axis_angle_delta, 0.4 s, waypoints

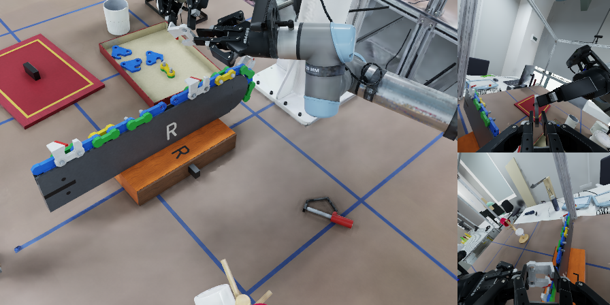R 431 -58 357, 55 61 -57, 36 -79 -49, 52. L 408 -16 344, 53 -82 -20, -75 -57 34, 20. Camera 936 621 904, -47 -46 -75, -75 66 7

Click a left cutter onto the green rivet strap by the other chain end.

right position: 0.0 0.0 0.0; gripper: 1.2
left position: 0.7 -1.0 -0.4; rotation: 0.75 0.05 0.66 0.2; gripper: 2.0
